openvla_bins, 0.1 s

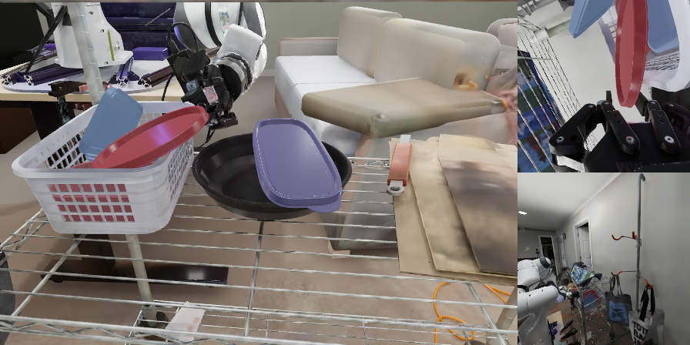R -94 -96 500, -23 53 -81, 37 82 43, 37. Camera 285, 1 -87 -49

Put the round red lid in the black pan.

128 128 128 128 128 127 0
